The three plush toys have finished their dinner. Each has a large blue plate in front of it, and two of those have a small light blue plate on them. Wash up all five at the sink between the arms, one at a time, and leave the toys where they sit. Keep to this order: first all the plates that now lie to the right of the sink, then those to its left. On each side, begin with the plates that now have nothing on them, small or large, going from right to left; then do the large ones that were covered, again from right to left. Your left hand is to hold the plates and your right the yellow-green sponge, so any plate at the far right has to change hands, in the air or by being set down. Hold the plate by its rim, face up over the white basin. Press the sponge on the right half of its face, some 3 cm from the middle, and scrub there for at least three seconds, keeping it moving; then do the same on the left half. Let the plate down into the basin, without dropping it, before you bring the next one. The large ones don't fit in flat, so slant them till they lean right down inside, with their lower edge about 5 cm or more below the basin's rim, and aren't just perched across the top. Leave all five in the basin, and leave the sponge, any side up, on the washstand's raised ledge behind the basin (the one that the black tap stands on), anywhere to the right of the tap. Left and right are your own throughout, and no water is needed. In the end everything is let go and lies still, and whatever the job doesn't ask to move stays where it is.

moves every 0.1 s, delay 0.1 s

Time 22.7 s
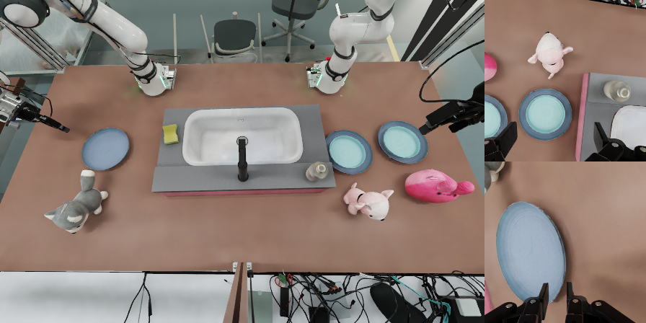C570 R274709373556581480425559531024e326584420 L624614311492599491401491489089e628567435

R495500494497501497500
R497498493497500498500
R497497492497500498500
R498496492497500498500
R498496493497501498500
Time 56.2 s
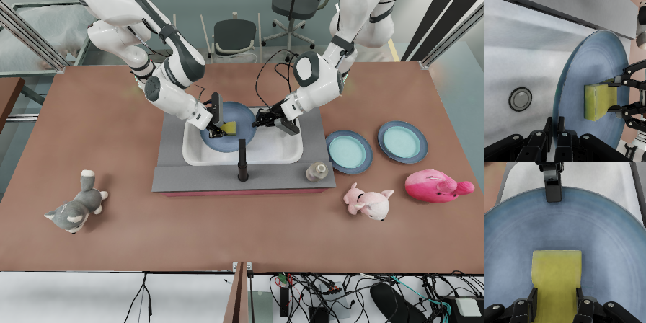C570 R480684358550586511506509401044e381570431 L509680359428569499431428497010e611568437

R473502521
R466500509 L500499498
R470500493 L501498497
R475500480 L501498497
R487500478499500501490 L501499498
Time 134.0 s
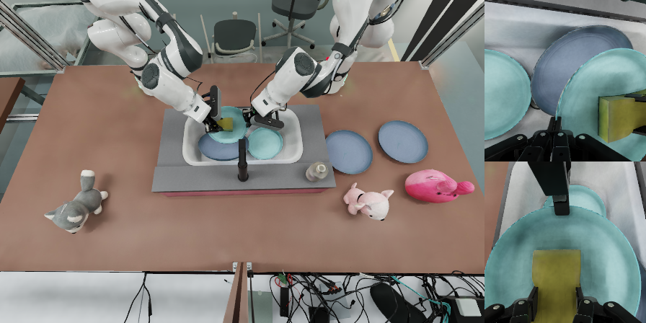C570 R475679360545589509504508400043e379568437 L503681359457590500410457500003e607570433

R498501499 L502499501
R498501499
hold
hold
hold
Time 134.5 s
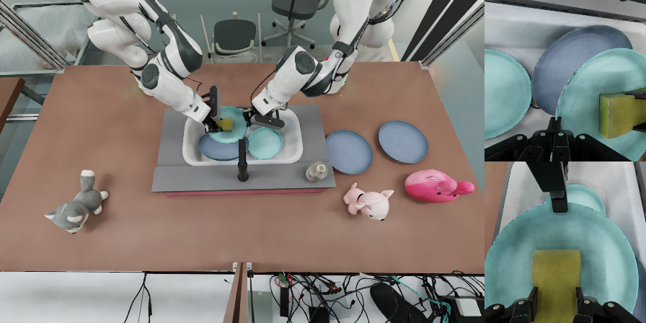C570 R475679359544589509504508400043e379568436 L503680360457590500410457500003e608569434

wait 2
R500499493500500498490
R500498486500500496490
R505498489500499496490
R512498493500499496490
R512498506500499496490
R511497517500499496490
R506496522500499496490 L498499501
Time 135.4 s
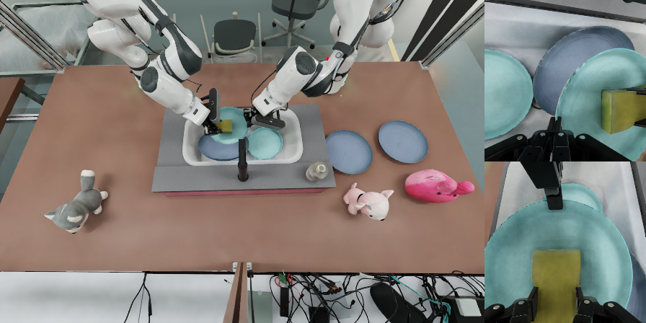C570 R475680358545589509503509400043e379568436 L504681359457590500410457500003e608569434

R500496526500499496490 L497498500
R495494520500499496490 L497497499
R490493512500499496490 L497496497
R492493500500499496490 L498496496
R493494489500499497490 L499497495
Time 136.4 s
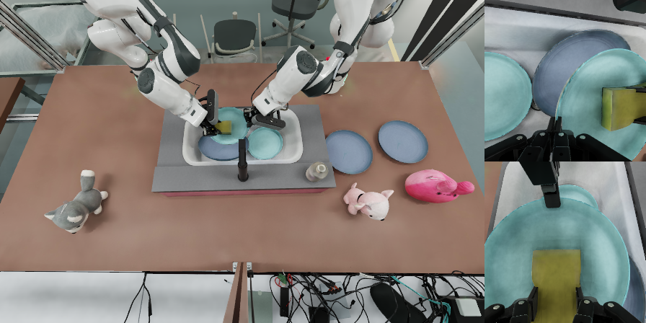C570 R474680356546588509502509400043e379568435 L504680358456590499410456500004e608569434

R513497524500497498490 L497503505
R507496528500498498490 L497502504
R500495530500498497490 L497502502
R494494520 L497500499
R490492512499499497490 L498499497
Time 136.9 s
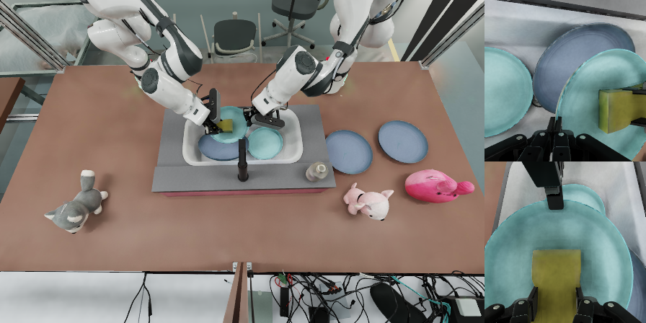C570 R475681360546588510504509401043e379568435 L503681361457590501410457501004e608569434

R492492500499499497490 L500499495
R493493488499499497490 L501500494
R499494485500499497490 L501500495
R506494483500499497490 L501501497
R513495492500498497490 L501502500
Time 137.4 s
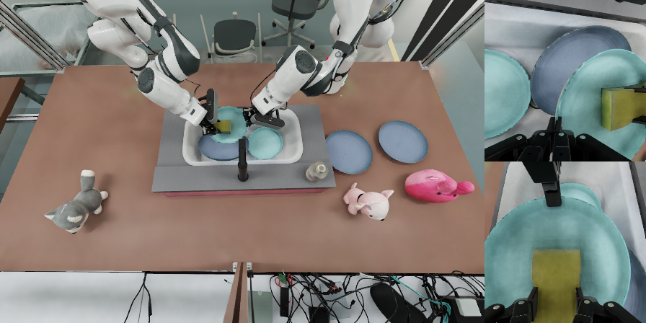C570 R473680357546588508503508400043e379568436 L503680359456590499410456500004e608569434

R517496501501498497490 L500503502
R515496514500498497490 L499503504
R514495524500498498490 L498502504
R508494528500498497490 L498501504
R501494530 L499501502
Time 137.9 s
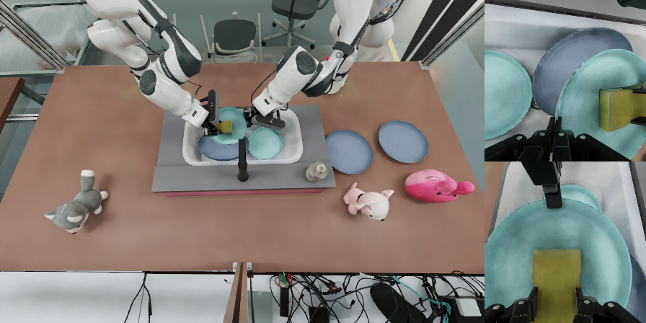C570 R475681358546588510504509400043e379569435 L503680359457590500410457500004e608569434

R495492520
R491491512500500497490 L500499498
R492491499499499497490 L501499496
R494491488499499497490 L502499495
R500492485500499497490 L502500496
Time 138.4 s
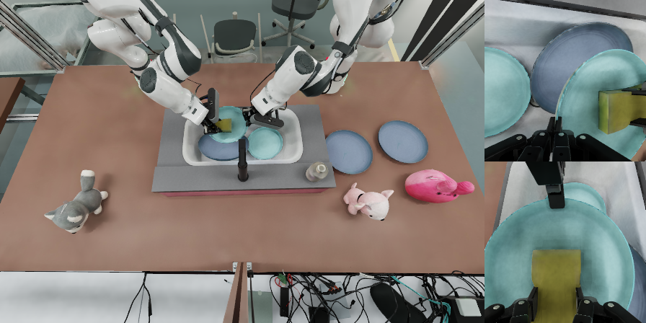C570 R473681359546588509503509400043e379568436 L503680360456590500410456501004e608570433

R507492483500499497490 L502500498
R523495489500498497490 L502501500
R536496495500498497490 L501502502
R547497498500498497490 L499502505
R556497501501499497490 L498501506
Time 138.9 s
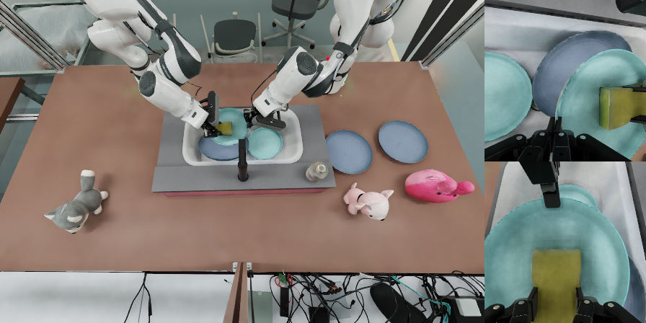C570 R477681356547588509504508400043e380570433 L504680358456590499410456499004e608570433

R553496504500499497490 L498501506
R545495506500500497490 L497500504
R532494515500500497490 L497499503
R522494524 L498498501
R511493526 L498498499
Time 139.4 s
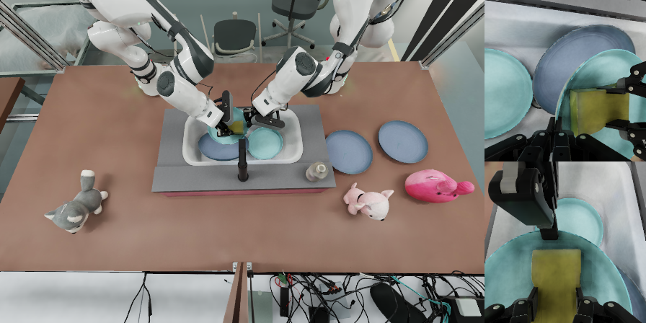C570 R488682358547588510505509400043e384572429 L503681360457590501410457501004e608570433

R502494528 L499498498
R495494520 L500497497
R490493513 L500497496
R491493502501500497490 L501497494
R493494491501500497490 L502497494
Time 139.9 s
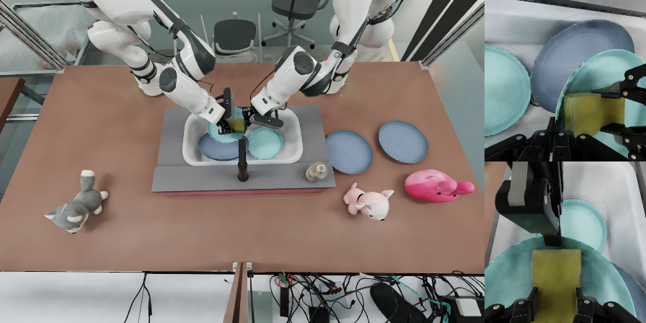C570 R488682359547588508504507400043e384571430 L502681361457590501410457501004e607570433

R498495487502500497490 L503498495
R504496485502499497490 L503499497
R510497494502498497490 L503501500
R515499503502498497490 L502502502
R514499515501498498490 L501502504
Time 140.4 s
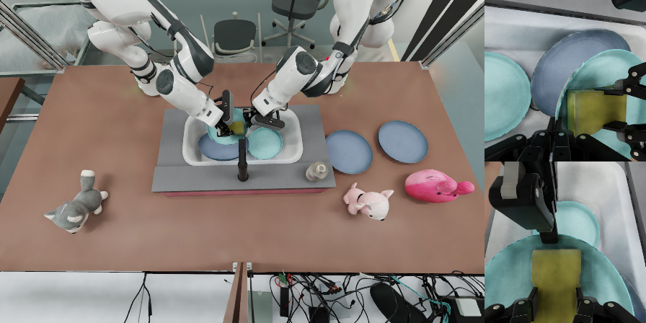C570 R488681356548587508503508400043e384572429 L503680358456590499410456500004e608570433

R512498526501498498490 L499502505
R507497530501498498490 L499501504
R501496532 L499500503
R495495523
R490494515501499497490 L499497498
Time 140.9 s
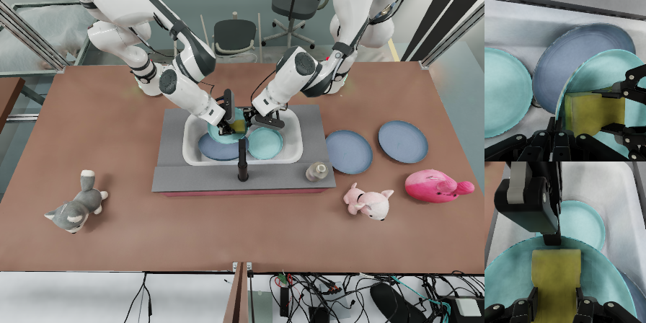C570 R488682359547588509504508400043e384572429 L503681360457590501410457501004e608570433

R491494503501499497490 L500497496
R493494492501499497490 L501498495
R498495488501499497490 L502498496
R504496485501499497490 L502499498
R510497494501498497490
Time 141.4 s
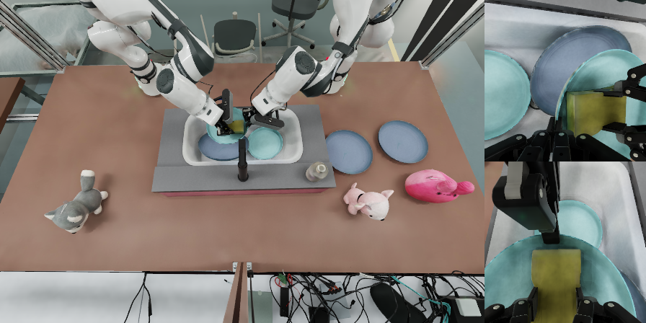C570 R487681357548587508503507400043e384571430 L503680359456590499410456500004e608570433

R515498503502498497490 L501501503
R514498515501498498490 L500502505
R512498526501498498490 L499501505
R507498530501498498490 L499501505
R501497532501498497490 L498500503
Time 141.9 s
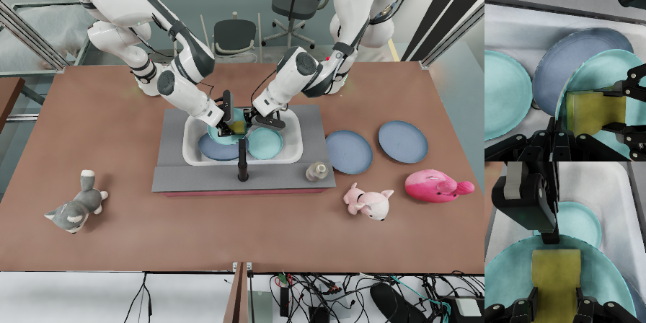C570 R489682358548587509504508400044e384572429 L504681359457590501410457500004e608570433

R494495523501499497490 L498499500
R490494515501499497490 L498497498
R491494503501498497490 L499497496
R493494492501498497490 L501497495
R499495488501499497490 L501498496
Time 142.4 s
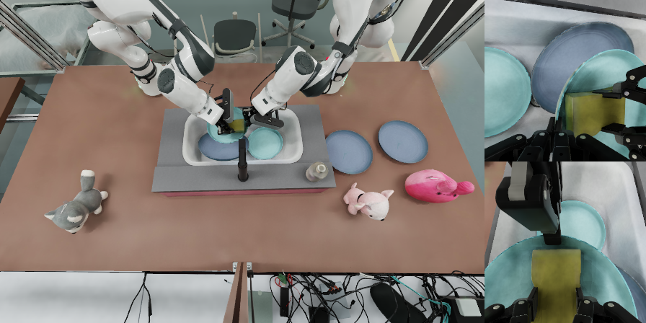C570 R488681358548587508504508400044e384571430 L503681360457590500410457501004e608570433

R504496486501499497490 L502499498
R500475495501498498490 L502501500
R495453504501498498490 L502502503
R495455506501498498490 L502503504
R496460507 L502506505
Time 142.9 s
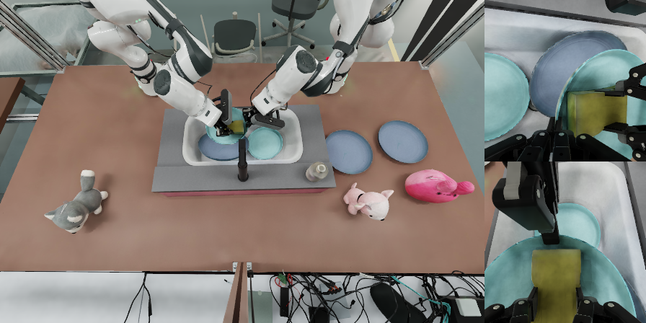C570 R487676356549587510504509400044e383571430 L502678358455590498410455500004e608569434

R498469507 L503509506
R500478507 L503509506
R500482507 L502509504
R501484506 L502507503
R501487505 L501506501
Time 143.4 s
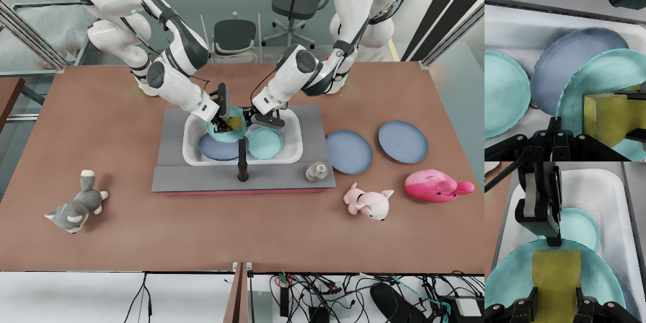C570 R486671357549587510505508400044e381569433 L503679359456590500410456500003e608569434

R502492504 L500504500
R502497503 L499502499
R501501502 L498501499
R501503502 L498501499
R501502501 L498501498
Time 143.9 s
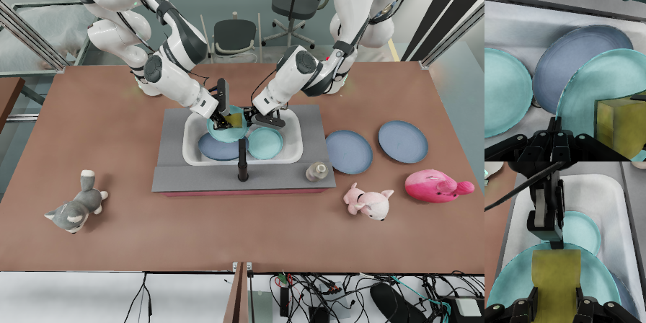C570 R486669358550586510505508400044e381569435 L504680360457590500410457500003e608569434

L498501498
L498500498
L498499498
L498499498
L498499498
L498499498
L498499498
L498499498
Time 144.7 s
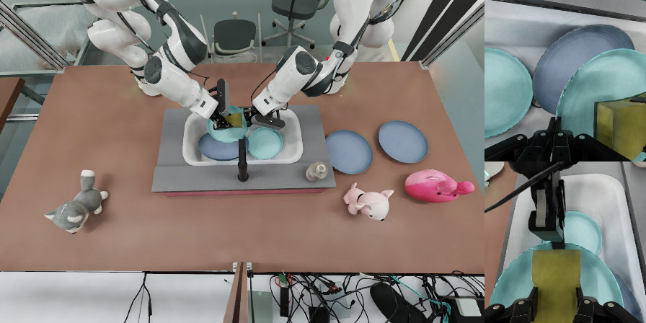C570 R486669358550586510504509401044e381569435 L503680360457590500410457500003e608569434

L498500499
L499500499
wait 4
R489491502500500502490 L516503500499500495498
R478481504500500504490 L531506500499499491498
R467472506501501506490 L544509500500499486498
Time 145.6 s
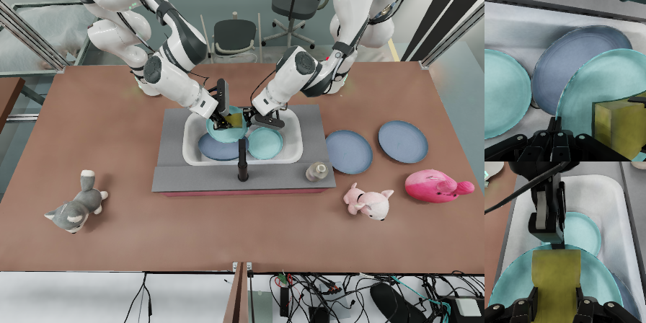C570 R486668358550586510505508400044e380568437 L504681359457591500409457501003e608569433

R464471507501501506490 L556511502501498483498
R464474507500501507490 L562510504501498482498
R468480508500501507490 L565507506500497481498
R476490507500501507490 L567505508499497481498
R481497505501501506490 L568504509499497481498
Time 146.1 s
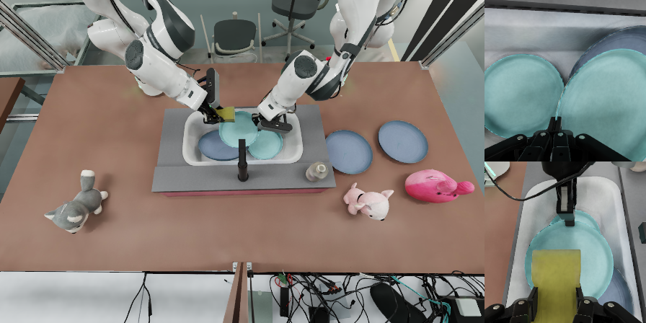C570 R478658359549587510505508400044e377566443 L517686357472596501404472502003e609569433

R485501503501502506490 L568503509499497481498
R487503501501502506490 L568504508499496481498
R488502500501502506490 L568505507499496481498
R488501500500501505490 L566505507499496482498
R490500500500501504490 L559512507498497484498
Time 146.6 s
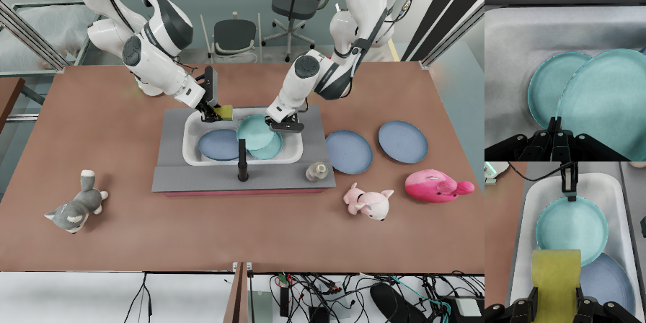C570 R476658360547588510504509401044e376565445 L538690358493600501400493502003e612568436

R493499500 L553518506498497486498
R496499501 L539525507498497490498
L528528506498497494498
L518527502498497496498
L512526500498497498498
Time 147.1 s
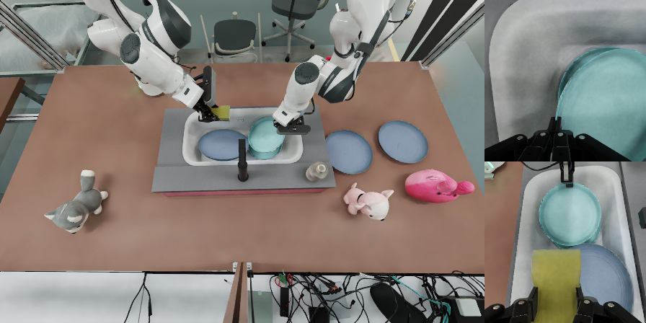C570 R474658360545589510503509400044e376565445 L547698359501600501400501502003e612568435

L510523498498497500498
L509519497497497500498
L508516498497498501498
L508510500498498500498
L506509500
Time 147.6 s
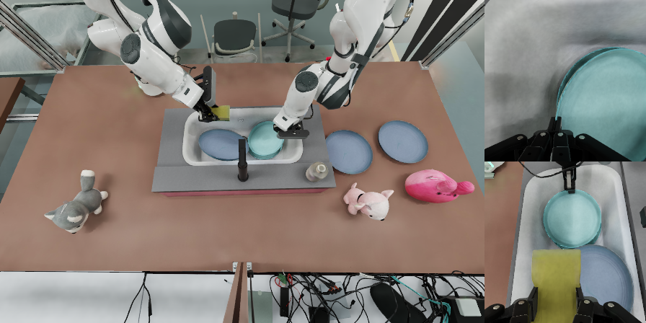C570 R474658360544589510503509401044e376565445 L547705358499600501400499501003e611570431

L506508501498498500498
L506509501498498501498
L506510502499498501498
L508509503
L509506503
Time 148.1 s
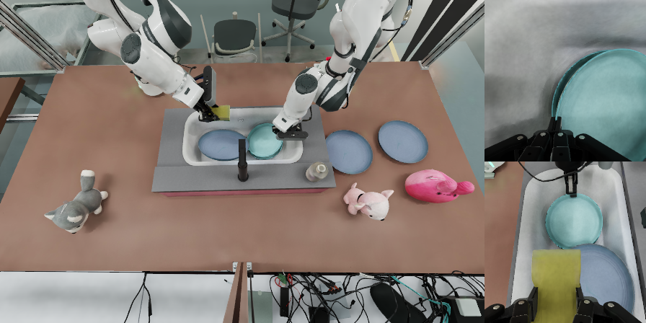C570 R474658360544589510503509401044e376565446 L545708358497600499400497501003e610570429

L509503503
L509501503
L509501503
L509500503
L507500503
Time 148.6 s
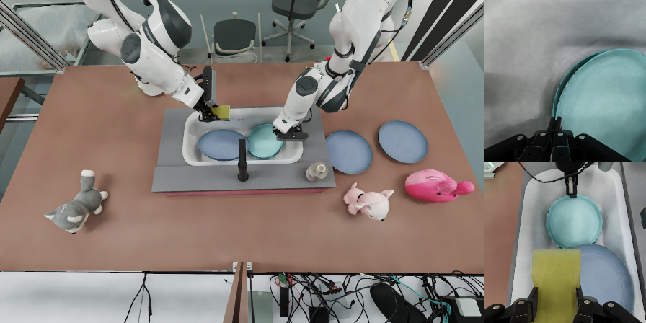C570 R474658360544589510503509400044e376565446 L547709358497600500400497500003e610571429

L505498503
L503496502
L502495502
L501495501
L501497501
